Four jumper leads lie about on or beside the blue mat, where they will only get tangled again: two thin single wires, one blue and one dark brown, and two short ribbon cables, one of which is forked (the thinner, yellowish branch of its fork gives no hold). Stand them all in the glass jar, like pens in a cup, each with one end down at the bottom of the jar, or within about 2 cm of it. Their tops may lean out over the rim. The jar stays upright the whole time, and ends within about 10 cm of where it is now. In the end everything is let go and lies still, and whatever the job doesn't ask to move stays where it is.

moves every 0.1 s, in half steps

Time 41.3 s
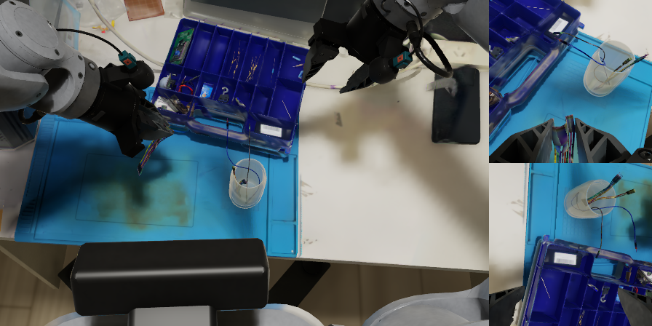C565 R537658353461591489408461498062e602594294 L485672340562577511533486407015e410565292

L549430493517510459490
L551428493519510460490e443532473
L559430487519510460490e451538482
L568432486518508457490
L586446475517508461490
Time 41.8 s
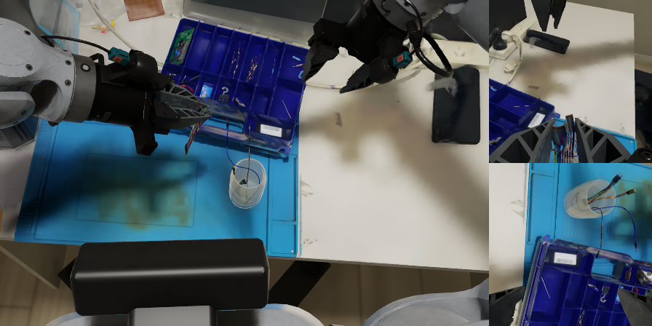C565 R537658353461591489408461498062e602594294 L500654338587547516522494403015e400572289

L600458471518506464490
L593476467513506473490
L578490466507506483490
L556494476506504489490
L540496481502504492490e512520523
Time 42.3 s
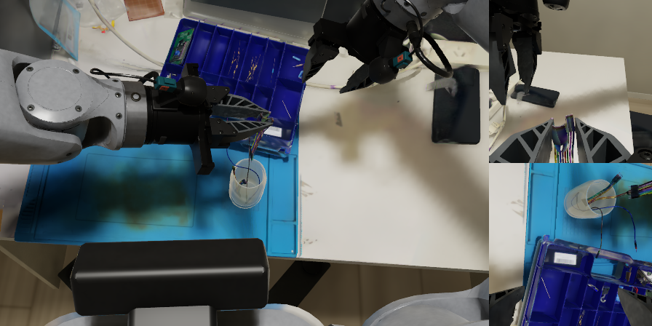C565 R537658353461591489408461498062e602594294 L519649333594528517518500402015e404578297

L520500490e501514511
L508498494
hold
hold
L502516501
L504534501
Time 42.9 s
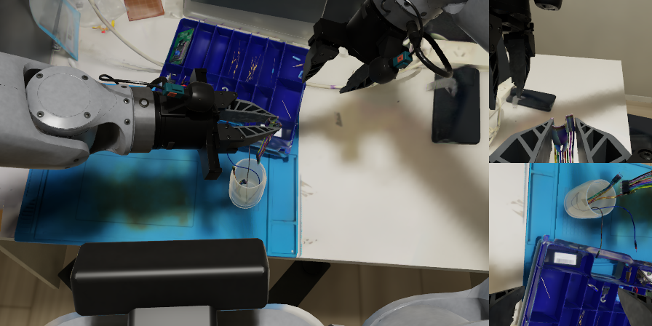C565 R537658353461591489408461498062e602594294 L521651332595527517517500402015e405581300

L503560505
L503576505
L499578504
L496574501
L491568501
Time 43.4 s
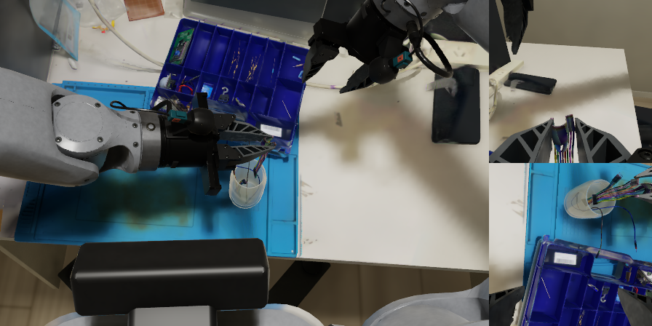C565 R537658353461591489408461498062e602594294 L521668333595527517517500401015e410590307

L489564501
L489552501
L492542499e524514516
L496528501e525504514
L496522499
